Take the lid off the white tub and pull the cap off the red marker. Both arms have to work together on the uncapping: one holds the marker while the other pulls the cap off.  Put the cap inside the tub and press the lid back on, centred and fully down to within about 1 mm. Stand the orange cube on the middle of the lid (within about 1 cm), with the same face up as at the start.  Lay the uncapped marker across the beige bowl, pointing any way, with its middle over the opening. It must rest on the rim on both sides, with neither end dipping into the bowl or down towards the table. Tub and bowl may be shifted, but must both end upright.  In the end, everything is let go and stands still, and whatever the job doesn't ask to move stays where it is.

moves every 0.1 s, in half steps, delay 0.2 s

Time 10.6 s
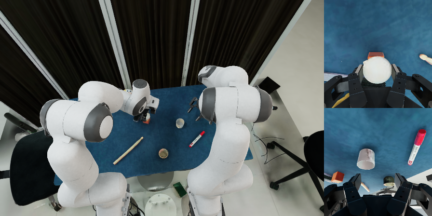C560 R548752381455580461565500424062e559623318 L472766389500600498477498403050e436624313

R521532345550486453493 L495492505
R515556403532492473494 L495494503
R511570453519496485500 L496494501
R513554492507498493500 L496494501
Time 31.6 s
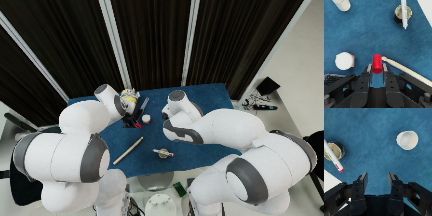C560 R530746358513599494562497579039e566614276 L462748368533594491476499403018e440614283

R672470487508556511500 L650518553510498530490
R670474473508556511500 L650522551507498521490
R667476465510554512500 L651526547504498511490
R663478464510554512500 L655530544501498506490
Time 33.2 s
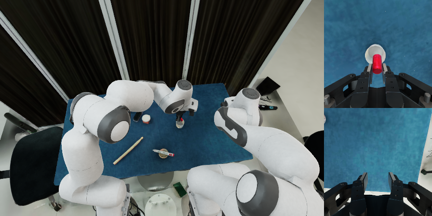C560 R589738358500600499597500523039e570619256 L525757383499600500476500403018e450629319

L517502494
L513504496
R500504498 L509504497
R500504498 L504504501
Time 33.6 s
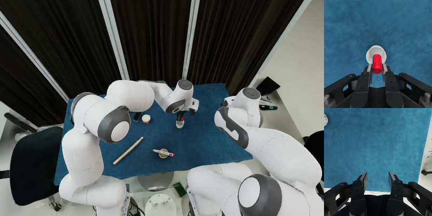C560 R589737358500600500597500523039e571620254 L526757383500600500476500403018e450630319

R500504498
R500504498
R500504498
hold
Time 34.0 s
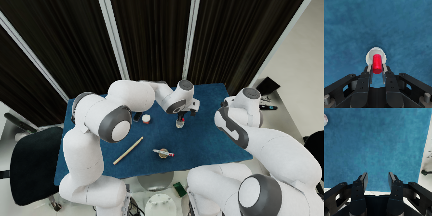C560 R589737358500600500597500523039e571620254 L527757383500600499476500403018e451630320

hold
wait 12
L497516504
L495532507
L497542508
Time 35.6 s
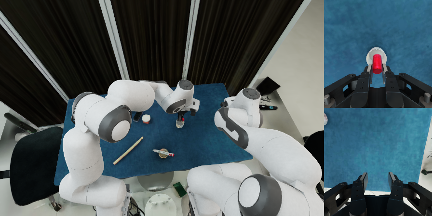C560 R589738358500600499597501523039e571620254 L527757383500600500476500403018e451631320

L497548508
L503548509
L505546507
L507542507
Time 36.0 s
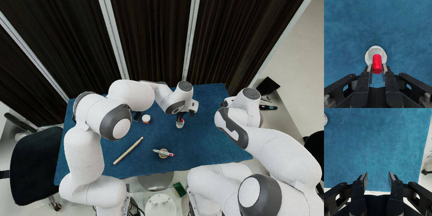C560 R589738358500600500597501523039e571620254 L525761383499600499476499403018e451632322

L509540507
L509530505
L511522506
L511514508
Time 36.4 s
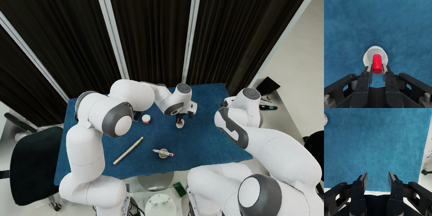C560 R589738358500600500597501523039e571620254 L525766383499600498476498403018e451634325

L511510510
L509508509
L509508509
L509508507504500499522
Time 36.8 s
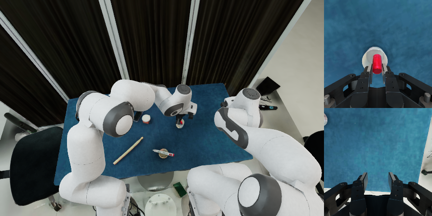C560 R589738358500600500597500523039e571620254 L525767383500600498476498403018e451635325

L507506505502500500522
L506504503502500500522
L502502502500500500513
hold
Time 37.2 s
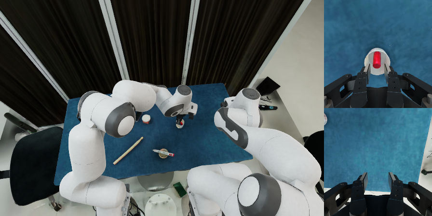C560 R589738358500600499597500523039e571620255 L526768384500600500476500403039e453635325

hold
hold
hold
hold
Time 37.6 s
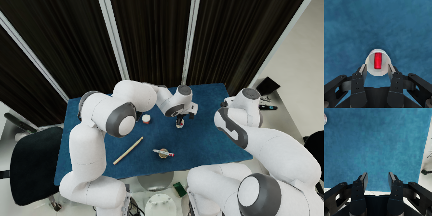C560 R589738358500600500597500523039e571620255 L526768384500600500476500403040e453635326

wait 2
L498472498
L497444495
L484418496
L471398494
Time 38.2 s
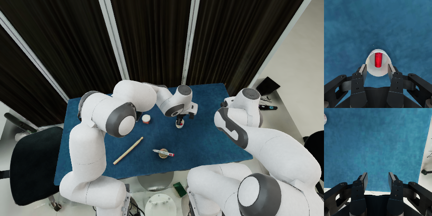C560 R589738358500600500597500523039e571620255 L527768385500600500476500403040e453635325

L422406494498502502511
L378424494498502502511
L333450491496502501519
L304472487496502501510
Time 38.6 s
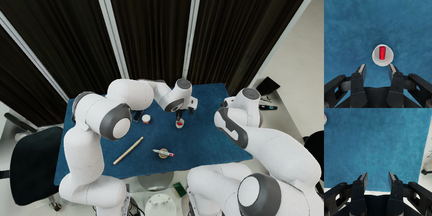C560 R589738358500600500597500523039e571620255 L522756389501600502476502403051e448630320

L296482485496502501519
L300484484498502500511
L322492483500502500517
L343500482500502498509
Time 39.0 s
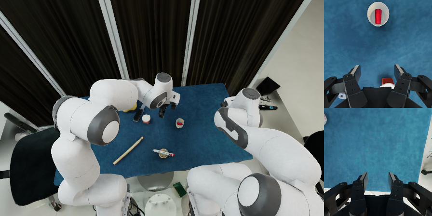C560 R589738358500600500597500523039e571620255 L497754392500600500475500403067e441624313

L394528478500502498507
L437552476
L476560474
L495560477
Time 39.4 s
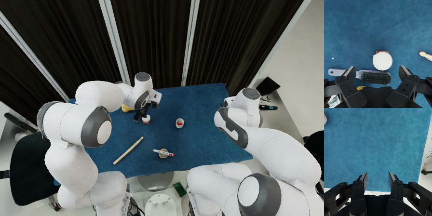C560 R589738358500600500597500523039e571620255 L473757393499600500475500403080e436622310

L503554482
L502548488
L500540490
L499532492
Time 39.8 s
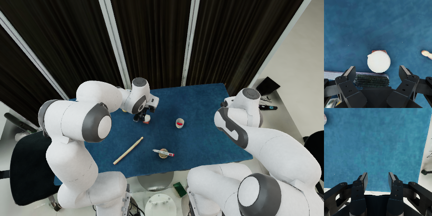C560 R589738358500600500597500523039e571620255 L472764392500600500473500404080e435623313

L499526492
L499522494
L499518494
L499518496
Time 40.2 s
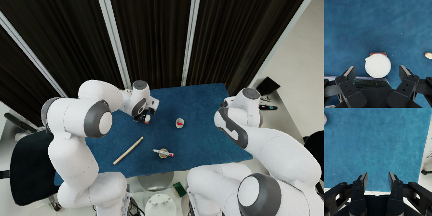C560 R589738358500600500597500523039e571620255 L472769391501600499473500404080e435626317

L499518496
L499520496
L499516496
L501510496
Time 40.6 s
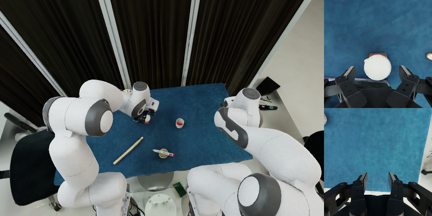C560 R589738358500600500597500523039e571620255 L472771391501600499473500404080e435626318

L500506498
hold
hold
hold
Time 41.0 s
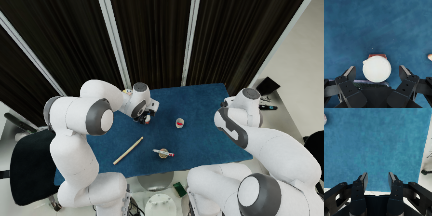C560 R589738358500600500597500523039e571620255 L472772390501600499473499404080e435627319

L500502498502498502460
L500502498502500500460
L500500498500500500460
L498500498500500500460
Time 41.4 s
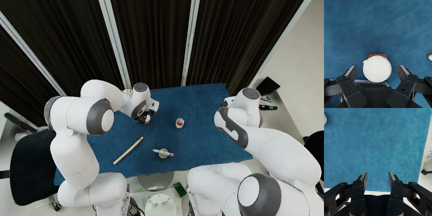C560 R589738358500600500597500523039e571620255 L472772391500600500474500404062e435627319

L497502495500500500460
L497502495500500500460
L499502496500500500460
L499502496
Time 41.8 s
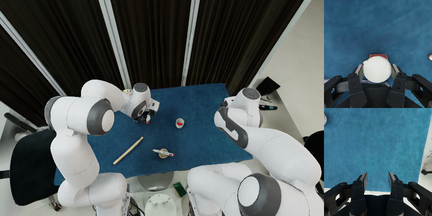C560 R589738358500600500597500523039e571620255 L472772391500600500474500404050e435627318

L499502496
L499502496
L499500496
L499478496
L499454496
L503416494
L507380493
L548374487
L588384479
L640422471
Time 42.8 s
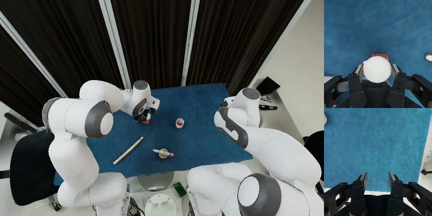C560 R589738358500600500597500523039e571620255 L474763392500600501475501403050e437624314

L677456466
L699480467494498497490
L704494474494500499490
L690504486494500499490
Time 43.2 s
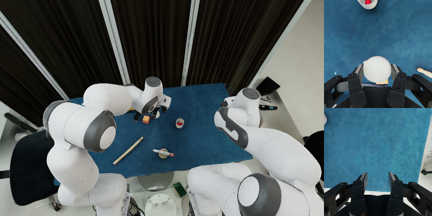C560 R589738358500600500597500523039e571620255 L496754386500600503474503404050e442622308

L677510494494500499490
L629526505494498499490
L585538513494498501490
L542532518
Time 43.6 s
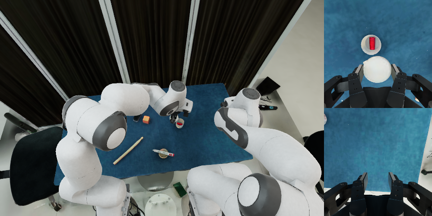C560 R589738358500600500597500523039e571620255 L523755381501600502473503404050e449626314

L515518520
L507502519
L506488517
L508484511
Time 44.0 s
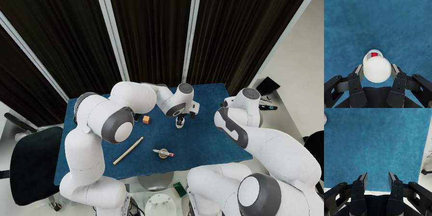C560 R589738358500600500597500523039e571620255 L527761382501600500474500403050e453630319

L509484509
L507486507
L506490503
L504496501
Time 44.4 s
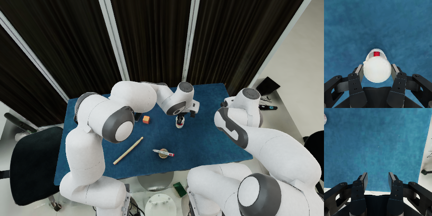C560 R589738358500600500597500523039e571620255 L527760383500600500474500403050e453631320

hold
L501502496
L501502496
L501502496
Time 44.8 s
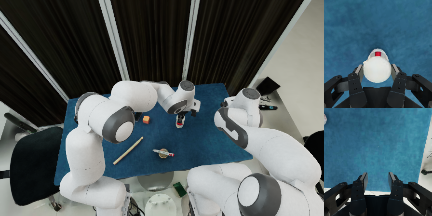C560 R589738358500600500597500523039e571620255 L528759384499600500474500403050e453631320

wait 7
L500512502
L501524504
L501530506
L503534509
L504534511
L504532513
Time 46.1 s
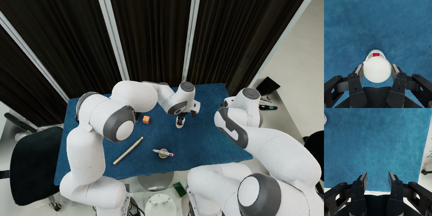C560 R589738358500600500597500523039e571620255 L528761383499600499473499404050e453632321

L504530515
L504528515
L504528515
L504528513
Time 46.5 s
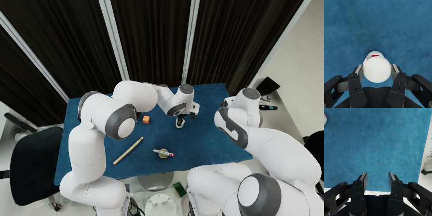C560 R589738358500600500597500523039e571620255 L528766382499600498473498404050e454634324

L504530511
L505530507502500500490
L503532507
L501534504
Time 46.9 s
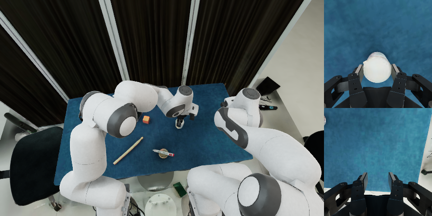C560 R589738358500600500597500523039e571620255 L527770383500600498474498404050e454636325

L500542502500500500490
L498552500
L496558499498500500490
L494566497
L495566495496498499490
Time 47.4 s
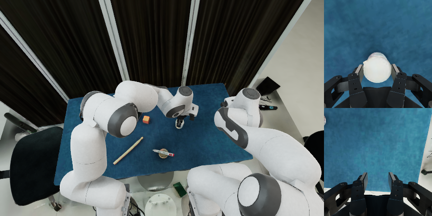C560 R589738358500600500597500523039e571620255 L527770382500600498473498404051e454636326

L500500500500500500490
hold
hold
hold
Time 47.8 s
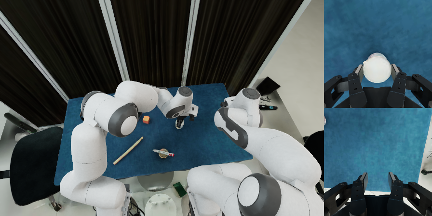C560 R589738358500600500597500523039e571620255 L527771382500600498473498404051e454637326

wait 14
L500498500500500500521
L500498500500500500521
L500498500500500500521
L500498500500500500514
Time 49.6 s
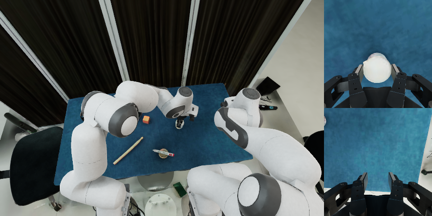C560 R589738358500600500597500523039e571620255 L527771382500600498473498404054e455637326

hold
hold
hold
hold
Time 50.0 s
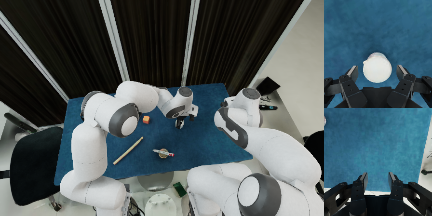C560 R589738358500600500597500523039e571620255 L527771382499600498473498404071e455636326

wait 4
L500472500
L500448500502500498500
L500428500
L494418497504498501500
L489440494
L485466492
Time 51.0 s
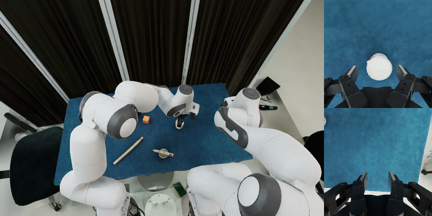C560 R589738358500600500597500523039e571620255 L529764383501600499473500404071e454634323

L481490489
L482506485
L482510485
L485506490
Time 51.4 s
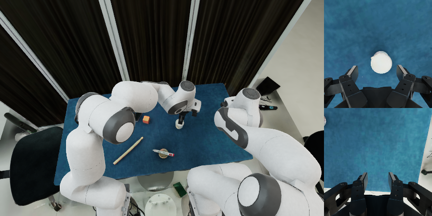C560 R589738358500600500597500523039e571620255 L529758384501600501474501404071e453631319

L493502495
hold
L502494502
L502494502
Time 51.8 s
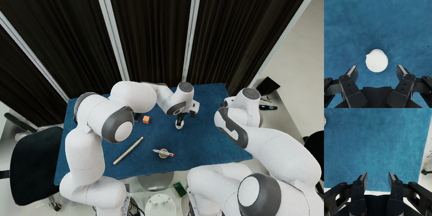C560 R589738358500600500597500523039e571620255 L527760382500600499474499403071e453631320

L502496502
hold
hold
hold
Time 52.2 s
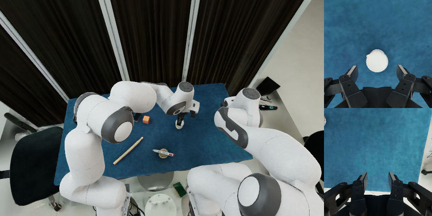C560 R589738358500600500597500523039e571620255 L527759382500600500474500403071e452630319

hold
L471494504
L444488510
L401478515
L370468519
L351468520
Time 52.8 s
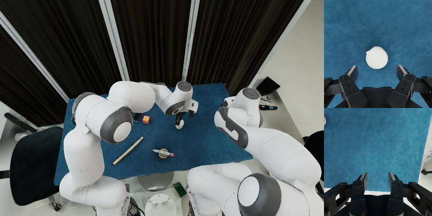C560 R589738358500600500597500523039e571620255 L522758383500600499473499404071e450628317

L346472517
L355486512502500500500
L365498510
L375510510
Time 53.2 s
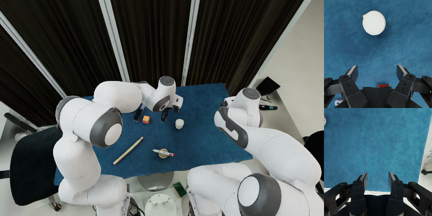C560 R589738358500600500597500523039e571620255 L499755388500600499474499404071e443624312

L379520512
L395520514
L409520515
L446510510
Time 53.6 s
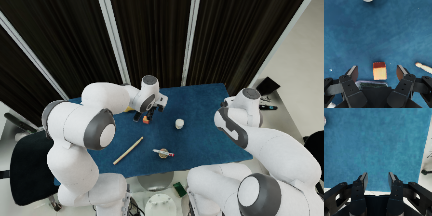C560 R589738358500600500597500523039e571620255 L481756389499600499473499404071e439621308

L477504507
hold
L508496503
L508496503
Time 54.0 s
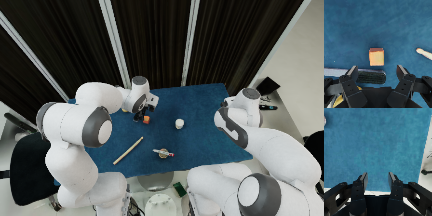C560 R589738358500600500597500523039e571620255 L471759390499600499474499404071e436621308

L508496501
L508496501
L506498501
hold
hold
